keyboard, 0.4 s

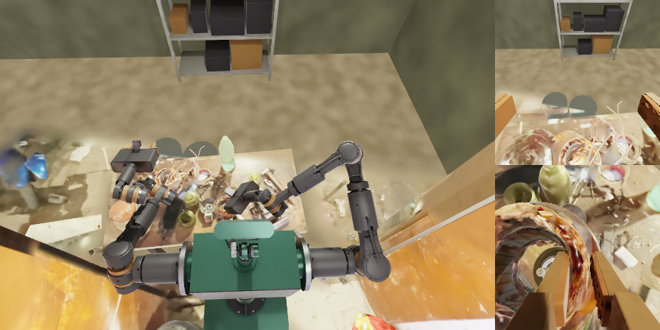R -68 1059 468, -47 82 32, 56 0 83, 12. L -408 863 613, -2 39 92, 100 0 2, 72. Camera 1277, 0 86 52, 100 -1 0

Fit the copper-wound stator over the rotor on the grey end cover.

R> a2 f63 s7 x12
